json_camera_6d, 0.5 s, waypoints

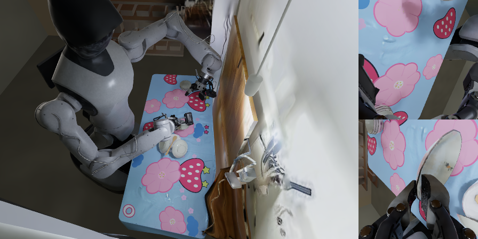R -13 8 1160, 29 -18 94, 19 97 13, 6. L 88 -134 1219, -44 82 37, -75 -12 -65, 120. Camera 1117, 1 -58 -82
{"right": {"position": [-0.013, 0.008, 1.160], "rotation": [0.938, -0.146, -0.314, 0.195, 0.972, 0.130], "gripper": 0.006}, "left": {"position": [0.088, -0.134, 1.219], "rotation": [0.490, 0.561, -0.668, -0.753, -0.115, -0.648], "gripper": 0.120}}

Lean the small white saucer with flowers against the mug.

{"right": {"position": [-0.007, 0.036, 1.163], "rotation": [0.930, 0.304, -0.208, -0.242, 0.930, 0.277], "gripper": 0.000}, "left": {"position": [0.088, -0.134, 1.219], "rotation": [0.489, 0.562, -0.667, -0.753, -0.114, -0.648], "gripper": 0.120}}
